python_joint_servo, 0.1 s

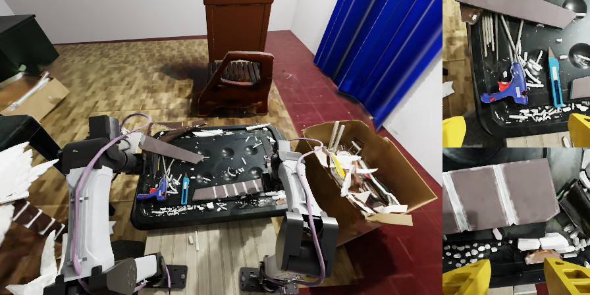R joints -6 89 71 -63 2 -14, 299 -234 68, 15 -5 -99, 12 -99 7, 43. L joints 14 77 98 -83 7 11, 276 243 253, 49 0 -87, 2 -100 1, 79. Camera -58 -45 754, 64 3 -77, 3 -100 -2
right.servo_j([-0.105, 1.549, 1.234, -1.102, 0.034, -0.237])
right.gripper.move(0.043)
left.servo_j([0.238, 1.340, 1.715, -1.447, 0.115, 0.192])
left.gripper.move(0.079)

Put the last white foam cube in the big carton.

right.servo_j([0.135, 1.580, 1.286, -1.256, 0.015, -0.101])
right.gripper.move(0.044)
left.gripper.move(0.080)
